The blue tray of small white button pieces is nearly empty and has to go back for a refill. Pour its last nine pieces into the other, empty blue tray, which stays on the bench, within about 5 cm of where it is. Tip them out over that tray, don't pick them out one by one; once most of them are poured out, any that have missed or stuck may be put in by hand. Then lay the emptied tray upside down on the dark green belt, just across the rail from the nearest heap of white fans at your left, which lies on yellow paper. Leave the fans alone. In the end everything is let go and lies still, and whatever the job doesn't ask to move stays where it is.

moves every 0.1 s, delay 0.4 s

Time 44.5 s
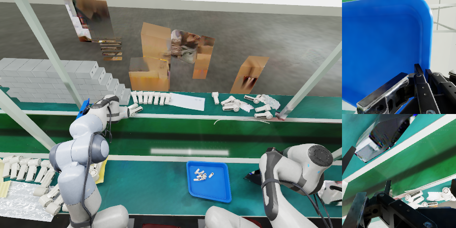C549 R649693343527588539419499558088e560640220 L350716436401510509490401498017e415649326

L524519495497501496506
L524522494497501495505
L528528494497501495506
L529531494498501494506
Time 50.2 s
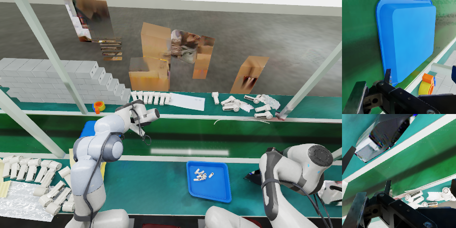C549 R649693343527588539419499558088e560640220 L414755438421560512439420501088e427656333

L500494496
L500494498
L500496498
L500498499
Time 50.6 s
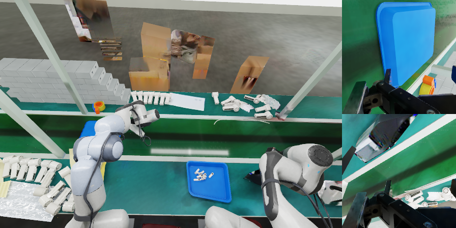C549 R649693343527588539419499558088e560640220 L413756436420559511441420502088e427656333

hold
L500502500
L500503501
L500502501
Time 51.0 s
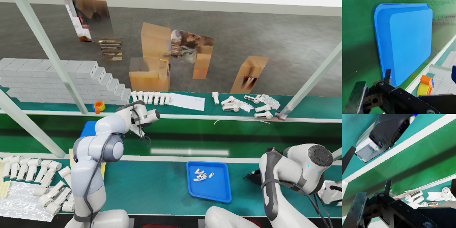C549 R649693343527588539419499558088e560640220 L414754435420558511441419502088e428655333

L500502502
L501502502
L501502502
L501502502
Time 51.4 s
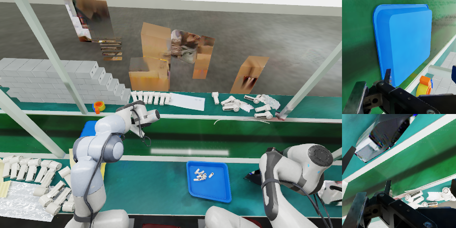C549 R649693343527588539419499558088e560640220 L413754435419558511442419501088e428654332

L501502502
L501502502
L501502502
L501502502
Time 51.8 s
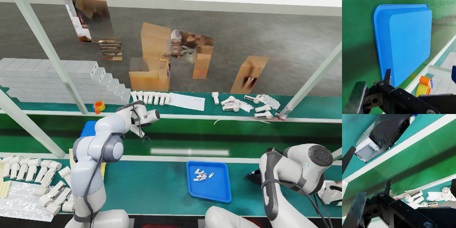C549 R649693343527588539419499558088e560640220 L413754435419558511442419501088e428654332

L500502502
L500501501
hold
hold
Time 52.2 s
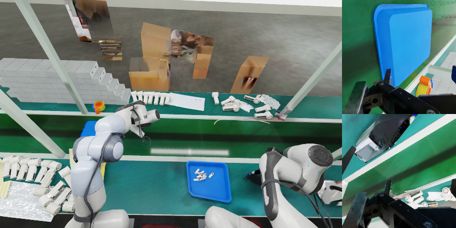C549 R649693343527588539419499558088e560640220 L413754435420558511441419501088e428654332

hold
hold
hold
hold
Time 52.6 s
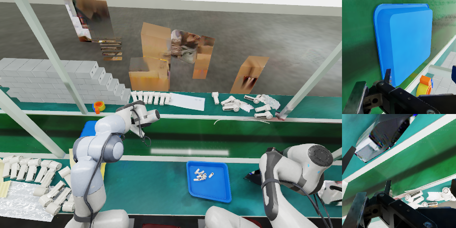C549 R649693343527588539419499558088e560640220 L414754435420558511441419501088e428654332

done
